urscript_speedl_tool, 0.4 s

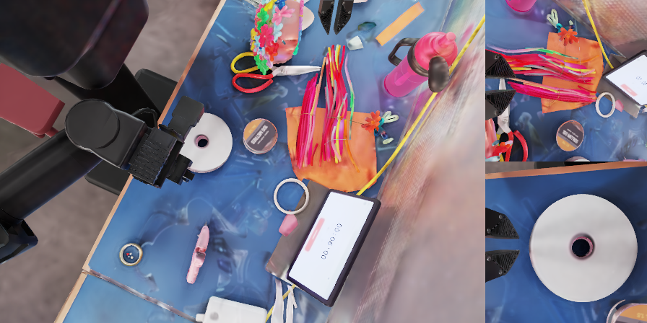R -149 814 121, -1 100 1, 89 1 -45, 14. L 195 690 426, 1 82 -57, -100 0 -1, 14. Camera 875, 0 98 18, 100 0 0

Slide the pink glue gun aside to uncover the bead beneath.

speedl(in_tool([-0.050, 0.043, -0.145, 0.14, 0.20, -0.17]), a=5) # right
rq_move(167) # right
speedl(in_tool([0.000, 0.000, 0.000, 0.00, 0.00, 0.00]), a=5) # left
rq_move(218) # left
